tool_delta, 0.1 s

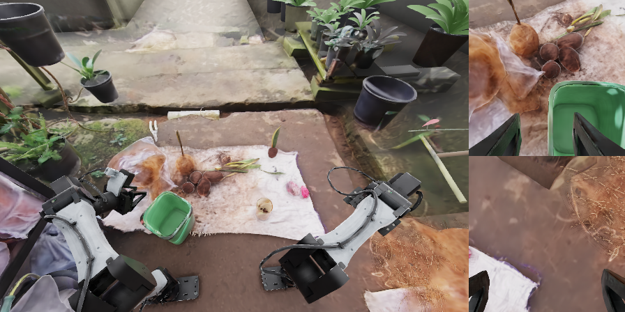R 434 627 248, 38 89 25, 54 0 -84, 94. L -359 584 314, 37 65 66, 88 -3 -47, 46. Camera 842, -2 78 63, 100 3 0

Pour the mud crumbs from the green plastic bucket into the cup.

R500500500500500500501 L499504499497498499501
